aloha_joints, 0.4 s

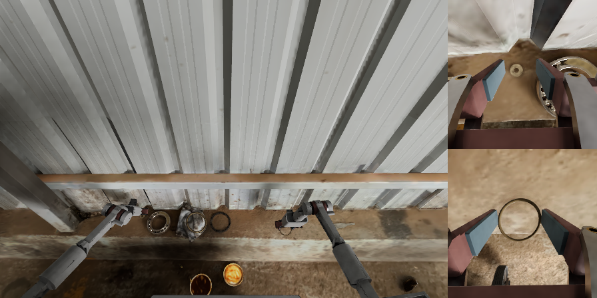R joints 117 -86 -99 -51 7 64 4, 564 -289 40, 22 0 -98, 1 -100 0, 59. L joints -94 -81 110 -71 0 47 -20, 636 423 61, 45 0 -89, -2 -100 -2, 44. Torso joints 387. Base. Camera 113 -1 1039, 70 1 -71, 0 -100 -1
[-1.646, -1.406, 1.927, -1.238, -0.007, 0.813, -0.357, 0.56, 2.036, -1.500, -1.723, -0.883, 0.119, 1.115, 0.069, 0.75, 0.387, 0.000, 0.000, 0.000]

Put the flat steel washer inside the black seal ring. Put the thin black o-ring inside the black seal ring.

[-1.643, -1.407, 1.924, -1.222, -0.005, 0.794, -0.358, 0.57, 2.036, -1.500, -1.723, -0.883, 0.119, 1.115, 0.069, 0.70, 0.387, 0.000, 0.000, 0.000]
